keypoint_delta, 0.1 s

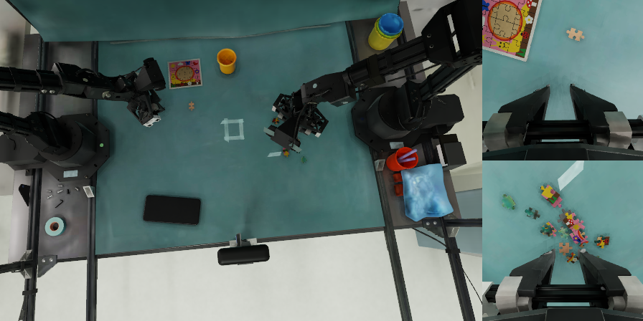R 155 832 293, 0 100 0, -84 0 54, 31. L -255 821 354, 37 91 17, 41 0 -91, 28. Camera 861, -1 98 21, 100 1 0

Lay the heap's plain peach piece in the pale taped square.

R500506500488500502495498497 L500500500498500504502500496
